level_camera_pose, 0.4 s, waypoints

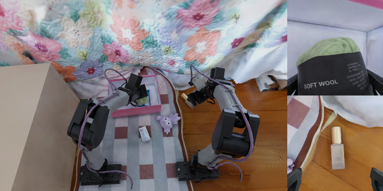R 265 768 448, -22 90 39, 84 -3 54, 88. L -51 798 488, 16 82 55, 94 -29 16, 71. Camera 890, -2 86 51, 100 2 0
R566692362478590539584497554088 L487699372516582555594471516071

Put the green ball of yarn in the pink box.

R567701364474589537582500557090 L494702378526576559594465503031
